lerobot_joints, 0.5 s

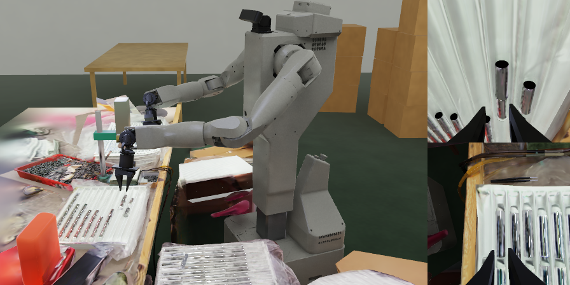R joints -20 -55 29 95 -8 -33 70, 552 -282 107, 8 55 -83, 95 -30 -10, 13. L joints 56 19 -61 -55 -49 10 79, 768 153 61, 19 19 -96, -93 36 -11, 22. Camera 950 1770 840, -31 -89 -34, -94 33 0
{"right_j1.pos": -20.3, "right_j2.pos": -54.9, "right_j3.pos": 28.7, "right_j4.pos": 94.8, "right_j5.pos": -8.3, "right_j6.pos": -33.1, "right_j7.pos": 70.1, "right_grip.pos": 14, "left_j1.pos": 56.0, "left_j2.pos": 19.1, "left_j3.pos": -60.6, "left_j4.pos": -54.6, "left_j5.pos": -48.8, "left_j6.pos": 10.2, "left_j7.pos": 79.3, "left_grip.pos": 25}

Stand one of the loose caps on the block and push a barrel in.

{"right_j1.pos": -18.6, "right_j2.pos": -54.2, "right_j3.pos": 28.9, "right_j4.pos": 93.9, "right_j5.pos": -8.1, "right_j6.pos": -31.6, "right_j7.pos": 68.7, "right_grip.pos": 16, "left_j1.pos": 54.4, "left_j2.pos": 17.4, "left_j3.pos": -61.0, "left_j4.pos": -51.3, "left_j5.pos": -49.2, "left_j6.pos": 10.4, "left_j7.pos": 76.0, "left_grip.pos": 24}
